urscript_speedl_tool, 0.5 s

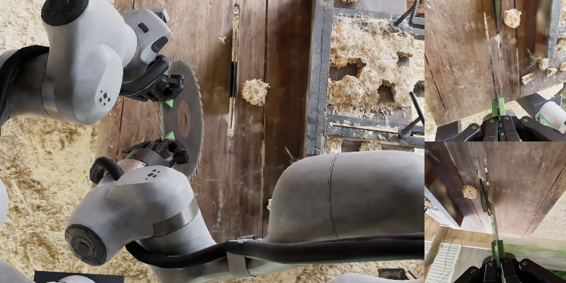R -84 932 273, 25 72 65, -96 28 6, 4. L -88 907 342, 30 95 -3, 95 -30 -5, 4. Camera 1215, 0 96 28, 100 0 0

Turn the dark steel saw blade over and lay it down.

speedl(in_tool([0.007, -0.030, -0.034, -0.32, 0.49, 0.22]), a=5) # right
rq_move(255) # right
speedl(in_tool([-0.018, 0.034, 0.014, 0.39, -0.49, -0.07]), a=5) # left
rq_move(255) # left
